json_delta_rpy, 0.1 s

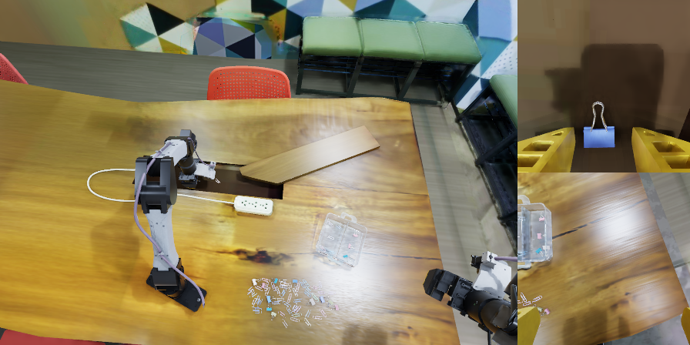R 276 -354 311, 46 1 -89, 0 -100 -1, 94. L 374 497 -10, -1 0 -100, -91 -41 1, 37. Camera -1 6 968, 46 23 -86, 45 -89 0

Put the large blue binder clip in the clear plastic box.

{"left": {"position": {"x": 0.8, "y": 0.3, "z": 4.6}, "rotation": {"roll": 0.4, "pitch": -0.9, "yaw": 0.0}, "grip": 0.00}}
